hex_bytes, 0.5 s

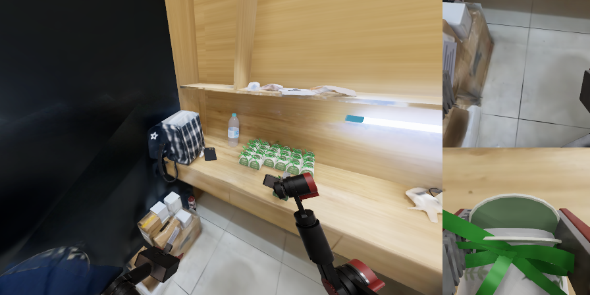R 298 477 494, 44 58 69, 84 0 -54, 42. L -222 752 330, 25 74 63, 93 0 -37, 70. Base. Camera 591, 0 49 87, 100 0 0

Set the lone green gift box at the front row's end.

7E17A37E679D81683871F800800800800800800000800800807
